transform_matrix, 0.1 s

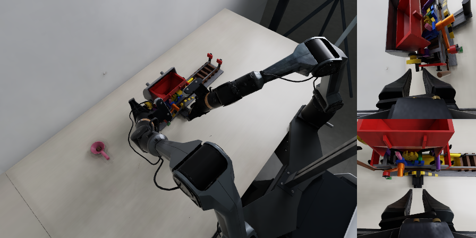R 368 5 86, 51 -2 -86, -4 -100 -1, 25. L 490 154 114, 63 -51 -58, -66 3 -75, 27. Camera 103 413 797, 34 -40 -85, -76 -65 0
right matrix: 0.860 -0.042 0.509 0.368 -0.039 -0.999 -0.017 0.005 0.510 -0.005 -0.860 0.086; gripper: 0.025
left matrix: -0.405 -0.662 0.631 0.490 -0.857 0.034 -0.514 0.154 0.319 -0.749 -0.581 0.114; gripper: 0.027

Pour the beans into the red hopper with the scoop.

right matrix: 0.859 -0.042 0.510 0.368 -0.039 -0.999 -0.017 0.005 0.510 -0.005 -0.860 0.086; gripper: 0.026
left matrix: -0.399 -0.663 0.633 0.472 -0.857 0.026 -0.514 0.169 0.325 -0.748 -0.579 0.129; gripper: 0.028
